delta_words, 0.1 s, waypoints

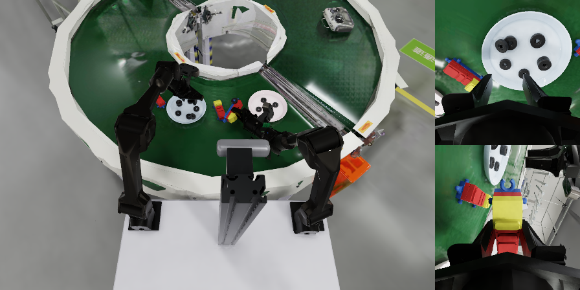R 81 831 593, -64 20 74, -32 -95 -2, 31. L -107 841 654, 18 96 22, -90 7 43, 45. Camera 936, 1 88 47, 100 -1 0

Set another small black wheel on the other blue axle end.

R left 1 tipaway 0 close 16 L left 52 down 22 away 46 tipnear 1 ccw 14 tipleft 4 open 1
